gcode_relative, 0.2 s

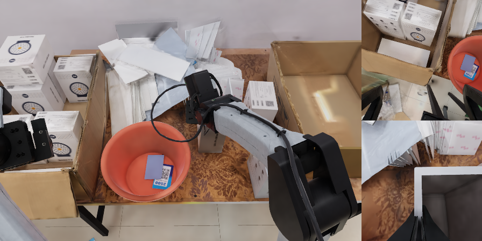R 467 -20 133, 65 -1 -76, -2 -100 0, 5. L 211 342 339, 48 17 -86, 34 -94 0, 98. Camera -9 51 720, 60 -1 -80, -1 -100 0

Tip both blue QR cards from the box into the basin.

T1 G91 G1 X2.1 Y0.8 Z2.1 A0.1 B-0.9 C0.0 S0.0
